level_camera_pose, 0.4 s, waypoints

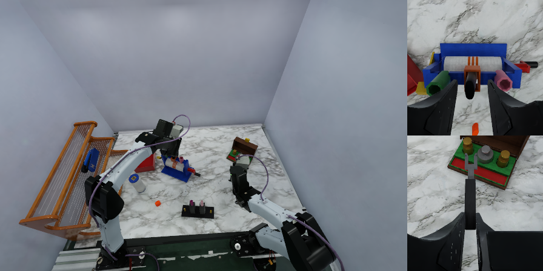R 165 777 450, 15 38 91, 99 -1 -16, 15. L -174 697 518, 22 81 54, 92 0 -38, 39. Camera 879, -1 74 68, 100 2 0
R541694362515538591599499484015 L456674380522581554592500462039

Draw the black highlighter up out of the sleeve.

R533701362507538592600501492000 L456676379521582553593500462040
